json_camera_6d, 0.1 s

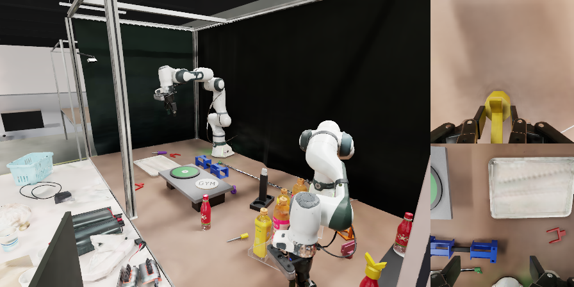R -328 -214 1825, 10 91 39, -61 -25 75, 87. L 272 498 813, 0 96 29, -38 -27 89, 36. Camera 755, 0 -96 -28
{"right": {"position": [-0.328, -0.214, 1.825], "rotation": [-0.782, 0.317, -0.536, -0.615, -0.252, 0.748], "gripper": 0.087}, "left": {"position": [0.272, 0.498, 0.813], "rotation": [-0.927, 0.110, -0.360, -0.376, -0.268, 0.887], "gripper": 0.036}}

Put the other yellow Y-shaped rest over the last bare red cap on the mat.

{"right": {"position": [-0.328, -0.214, 1.825], "rotation": [-0.782, 0.316, -0.536, -0.614, -0.252, 0.748], "gripper": 0.087}, "left": {"position": [0.272, 0.500, 0.812], "rotation": [-0.927, 0.103, -0.362, -0.376, -0.262, 0.889], "gripper": 0.036}}
